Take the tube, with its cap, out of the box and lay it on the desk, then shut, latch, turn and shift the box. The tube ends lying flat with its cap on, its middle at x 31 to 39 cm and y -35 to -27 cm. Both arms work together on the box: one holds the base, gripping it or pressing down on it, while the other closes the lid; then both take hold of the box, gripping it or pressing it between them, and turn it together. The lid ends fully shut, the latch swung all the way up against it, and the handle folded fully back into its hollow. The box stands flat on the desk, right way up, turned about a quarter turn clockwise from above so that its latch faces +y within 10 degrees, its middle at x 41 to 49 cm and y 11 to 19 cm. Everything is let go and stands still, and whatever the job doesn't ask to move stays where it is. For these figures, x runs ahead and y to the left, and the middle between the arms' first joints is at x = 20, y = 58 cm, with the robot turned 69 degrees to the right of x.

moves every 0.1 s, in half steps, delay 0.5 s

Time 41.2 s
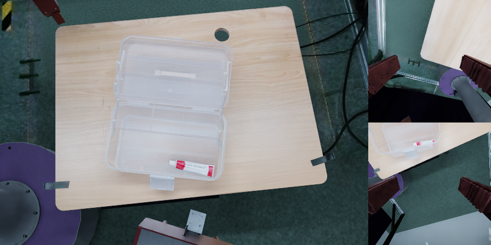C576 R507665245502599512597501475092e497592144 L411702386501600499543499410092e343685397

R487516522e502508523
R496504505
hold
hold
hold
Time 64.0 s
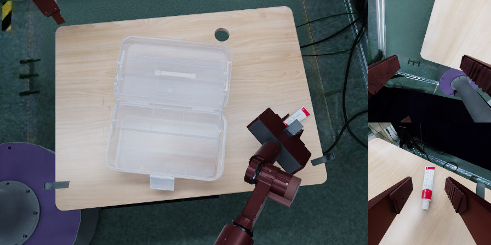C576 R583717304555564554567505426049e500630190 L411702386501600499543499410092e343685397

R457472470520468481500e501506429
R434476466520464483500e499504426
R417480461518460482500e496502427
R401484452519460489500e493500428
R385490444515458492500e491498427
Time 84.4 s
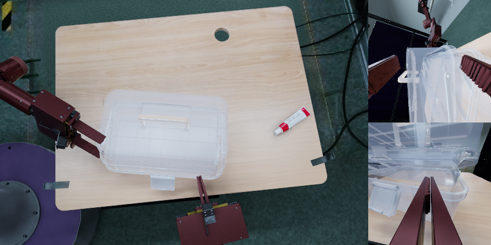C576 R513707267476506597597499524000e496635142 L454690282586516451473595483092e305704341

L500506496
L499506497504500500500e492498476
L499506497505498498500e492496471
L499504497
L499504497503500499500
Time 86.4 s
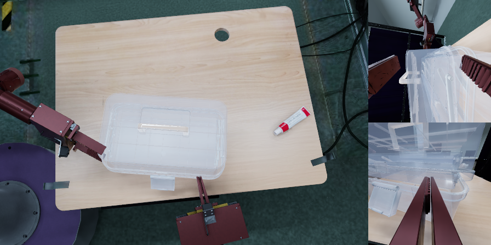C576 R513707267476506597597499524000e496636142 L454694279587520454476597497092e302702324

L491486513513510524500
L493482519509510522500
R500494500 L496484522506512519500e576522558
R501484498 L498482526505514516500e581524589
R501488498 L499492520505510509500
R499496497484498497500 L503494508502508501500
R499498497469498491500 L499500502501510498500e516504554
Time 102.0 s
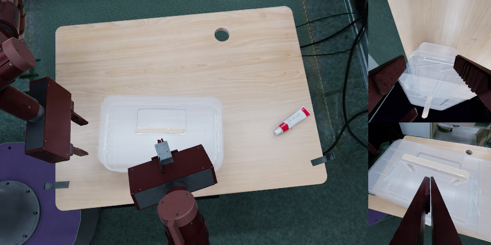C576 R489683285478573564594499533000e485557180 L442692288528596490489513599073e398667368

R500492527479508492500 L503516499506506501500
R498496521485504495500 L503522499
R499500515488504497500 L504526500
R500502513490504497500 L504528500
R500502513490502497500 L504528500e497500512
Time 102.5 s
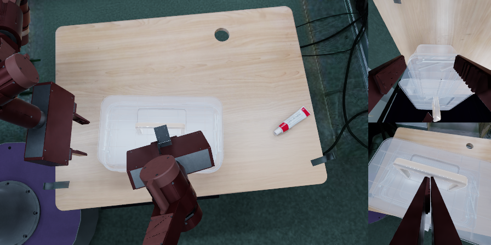C576 R491682291485582555596500527000e476550196 L442694289525597499500501600073e402662367

R500502513490504497500 L504528500e497498512
R500502513490504497500 L506526501
R500500509492502498500e493502510 L503520499
R500506513488504497500e488506521 L501508498
R500510518484506497500
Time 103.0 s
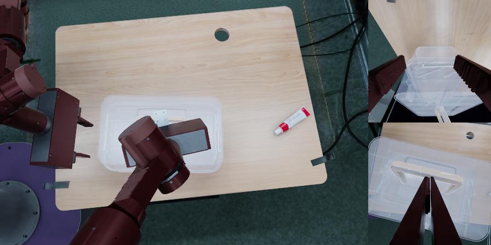C576 R490682296489589545597500523000e464546211 L443700288525597500503499600073e401663367

R499512520482506496500
R498510517486504497500
R498510513487504498500e497516519
R500512509487504498500e507516512
R502512510490502497500
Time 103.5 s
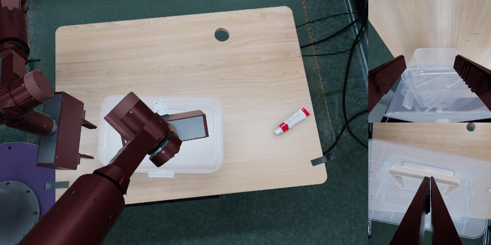C576 R491683300494593536598500517000e459547219 L443704288525597500502499600073e400664368

R500512509490504497500
R498510508490504497500
R498508508492502498500
R500506504 Le504490506
R500506504493502501500 Le504490506
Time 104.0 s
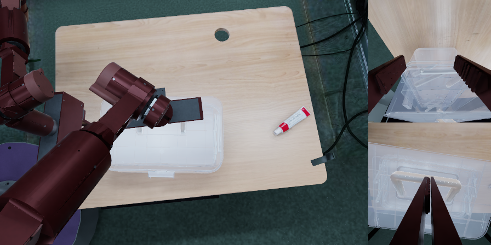C576 R491686303497597525599500513000e455551227 L443704288525597500502499600073e400663368

R501504507489504499500
R499504506489504499500
R500504504491504500500
R499504506491502500500
R499504506492502498500
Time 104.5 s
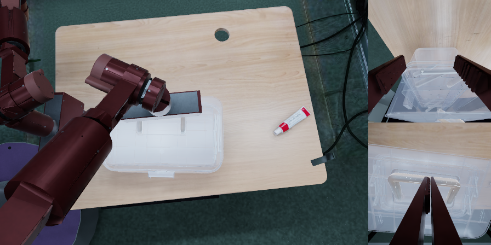C576 R491688304498598517600500509000e457555229 L444704288525597500503499600073e401663368

R500504504494502499500
R501502503496502500500
R499504502
R499504502
R500504500498500499500
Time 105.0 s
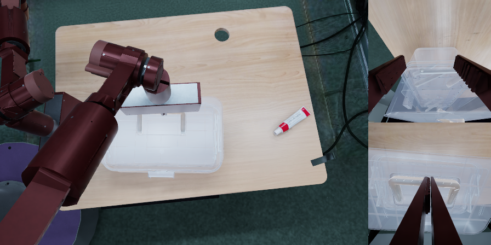C576 R491689306499600508600500506000e460559231 L444704288525597500503499600073e401663369

R502504501
R502506501
R500506500497500501500
R500504500
R499504502
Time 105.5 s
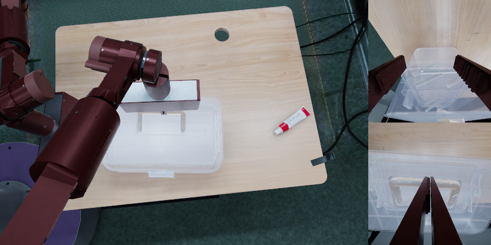C576 R491690306500600506600500505000e461562232 L444704288525597500503499600073e401662369

R500504500
Le504492506
Le504492506
hold
hold
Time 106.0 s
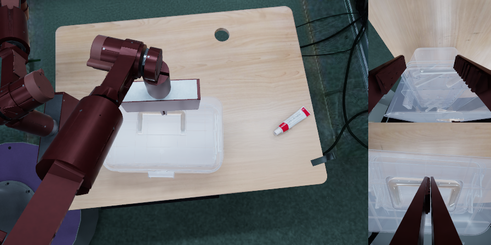C576 R491691306499600505600500505000e462564233 L444704288525597500503499600073e401662369

hold
R500502500
R500504500
R500506500
R500506500
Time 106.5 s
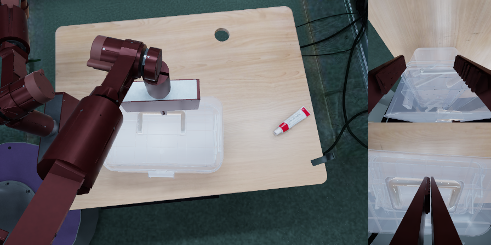C576 R491691306499600504600500505000e462564233 L444704288525597500502499600073e401661369

R500506500
R499506502
R499506502
R499506502
R499506502
R500504500
R500500500
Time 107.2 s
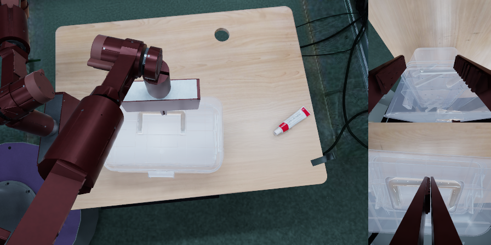C576 R491691306499600504600500505000e463564233 L444704288525597500503499600073e401661369

R500500500
R500498500
R500496500
hold
hold
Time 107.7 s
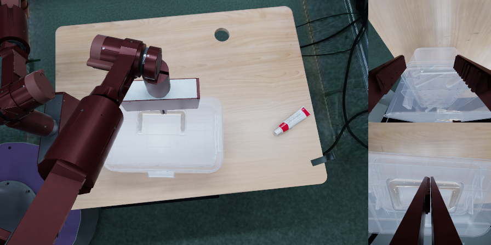C576 R491691307499600505600501505000e463564233 L444704288525597500503499600073e401661369

hold
hold
hold
hold
hold
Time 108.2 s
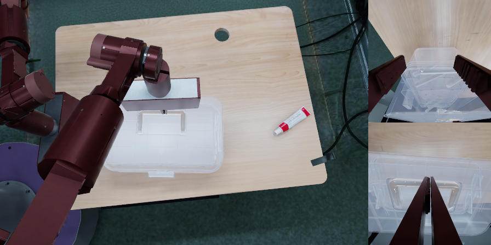C576 R491691307499600505600500505000e462563232 L444704288525597500502499600073e401661369

hold
R502488496503500499500
R504476495
R507472495504500500500
R507472495
R507472495504500500500
R507472495504500500500
R506476496
R503488499
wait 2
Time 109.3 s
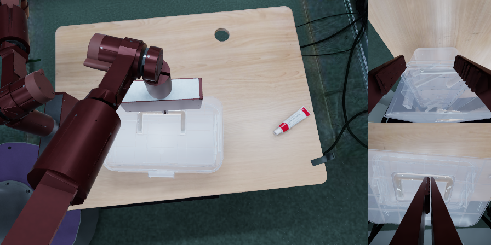C576 R492684305500600507600500506000e462559229 L444704288525597500502499600073e401661369

hold
Re502498496
R501500498502498501500e504498495
R503500499502494501500e505498494
R503500499502490501500e507500495
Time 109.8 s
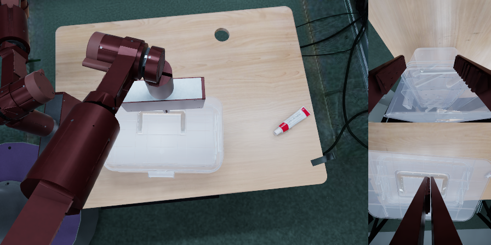C576 R493682305500600509600499506000e462557227 L444704288525597500502499600073e401661369

R504500500503486499500e509500491
R505502498503484499500e512502490
R505500498502480501500e513502491
R508500497504478502500e514504489
R510502498504476500500e516504486
R510502498504474500500e519504485
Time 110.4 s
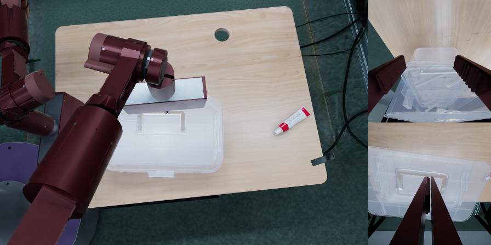C576 R494681304499600510599500513000e463557226 L444704288525597500502499600073e401661369

R510500498504472500500e520504483
R511500496505470498500e520504481
R513502495507468499500e520504481
R513502495507466499500e521506479
R515500496508464497500e524508478
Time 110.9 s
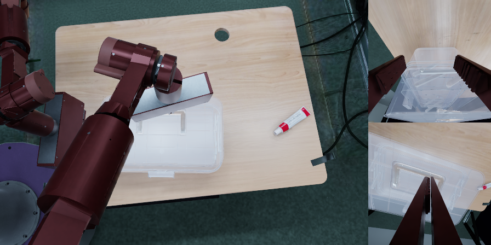C576 R496681304497599512594499534000e467558223 L444704288525597500502499600073e401661369

R515500496508462497500e524508478
R516502495508462497500e524510478
R516502495509460495500e525510477
R519500494510460494500e524510474
R520500492510460494500e524512474
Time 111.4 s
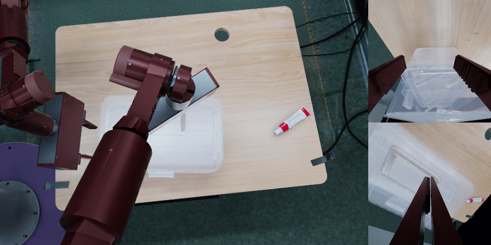C576 R499681303494598517578494562000e472560218 L444704288525597500502499600073e401661369

R521502493510458494500e524514474
R521502493511456492500e524514474
R520502490511456492500e525514472
R522500491511458492500e523514471
R522502491512458490500e523514471
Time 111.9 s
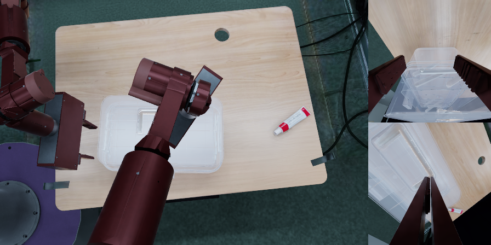C576 R504681301492597521549485586000e478562212 L444704288525597500502499600073e401661369

R523502489512456490500e521514470
R524502487512456490500e521516470
R526502488512458488500e522516469
R526502488512460486500e520516468
R526502488512460486500e519516469
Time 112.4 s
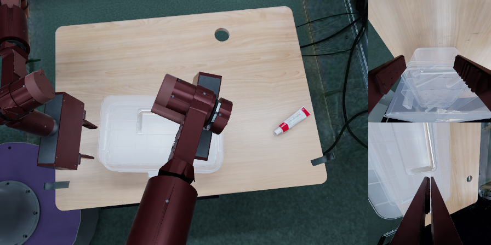C576 R509682299490596527508474596000e484566205 L444704288525597500502499600073e401661369

R525502486512458486500e517516470
R525502486512460486500e517516470
R525502486512462486500e517516470
R525502486512462486500e515516469
R526502484510464485500e514516471
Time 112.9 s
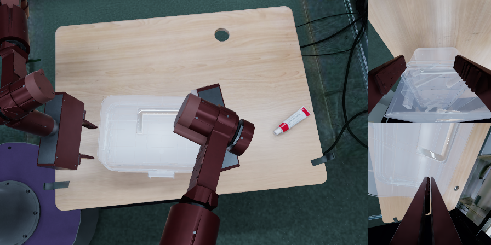C576 R516682296489594533465466587000e490570197 L444704288525597500502499600073e401661369

R526502484510464485500e514516471
R525502486510466485500e511516472
R525502486510468485500e511514472
R523502485510468485500e511512474
R521502484509470487500e509512473
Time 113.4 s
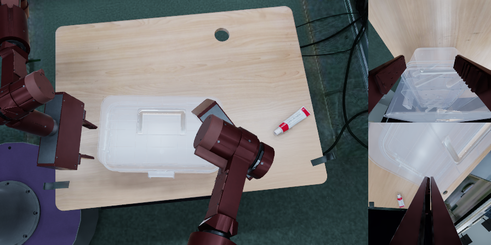C576 R523683292489592538431466564000e494573190 L444704288525597500502499600073e401661369

R521502484507474486500e508512475
R520502486507476486500e507512477
R520502486507476486500e506512478
R518502486506478487500e505510480
R515500487505480489500e504510482
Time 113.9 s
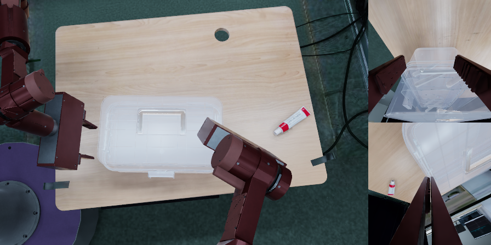C576 R528684288490590542410473535000e496577183 L444704288525597500502499600073e401661369

R515500487505482489500e504510482
R514502489504484491500e503508484
R512502490504486491500e503506488
R508500493504488493500e503504490
R507500495503490495500e502506492
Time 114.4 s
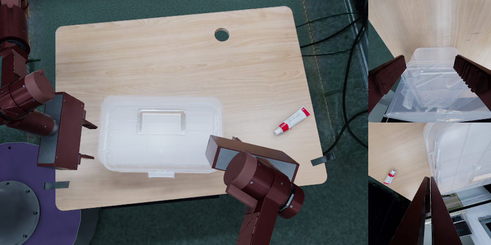C576 R534684285491589545402484514000e498580178 L444704288525597500502499600073e401661369

R506500496502494496500e501504494
R504500497e500502496
Re501502498
hold
hold
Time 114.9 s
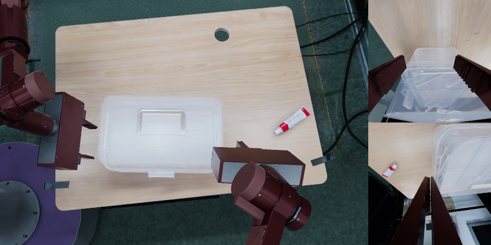C576 R536684283492588547400491501000e499581175 L444704288525597500502499600073e401661369

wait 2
R497542501e505518507
R488618501e515556519
R481634497e517566520
R486572497e509536509
R495518497
hold
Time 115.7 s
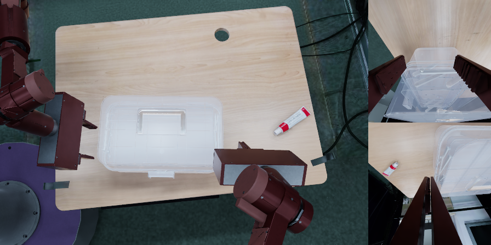C576 R537686283493587549400492500000e499584175 L444704288525597500502499600073e401661369

hold
hold
hold
R496502500 L502500501
R491504500 L506500501
